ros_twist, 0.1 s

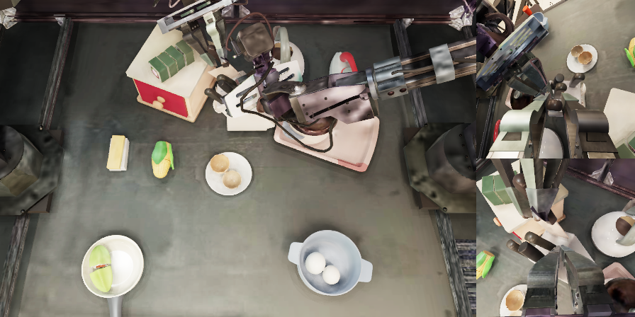R 134 -12 148, 64 41 -65, 53 -85 0, 0. L 153 34 193, -59 -43 -69, -2 86 -51, 13. Camera -305 7 779, 40 -2 -92, -1 -100 1

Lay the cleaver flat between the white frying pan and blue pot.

right_twist: {linear: {x: 0.000, y: 0.000, z: 0.000}, angular: {x: 0.00, y: 0.00, z: 0.00}}
right_gripper: {position: 0.000}
left_twist: {linear: {x: 0.004, y: 0.023, z: 0.039}, angular: {x: 0.00, y: 0.00, z: 0.00}}
left_gripper: {position: 0.000}
